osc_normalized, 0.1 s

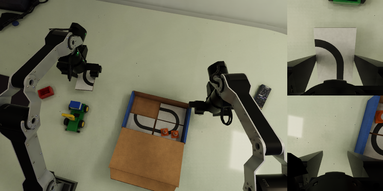R 388 -188 84, -6 -5 -100, -17 98 -4, 49. L 429 323 79, 0 1 -100, -15 99 1, 72. Camera 155 0 771, 34 9 -94, 24 -97 -1

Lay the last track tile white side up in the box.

[0.025, -0.046, 0.000, 0.000, -0.009, -0.024, -0.28, -0.009, -0.025, 0.002, 0.010, -0.004, -0.047, -0.25]
